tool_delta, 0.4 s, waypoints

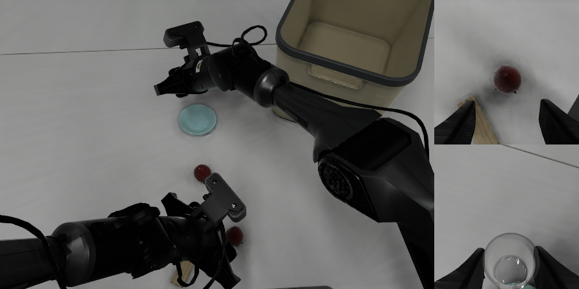R -69 606 520, -43 75 51, 85 14 51, 38. L 2 612 195, 39 87 29, 60 0 -80, 55. Camera 689, 0 86 52, 100 0 0

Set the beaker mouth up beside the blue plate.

R511499534496512483495 L500500500500500500501
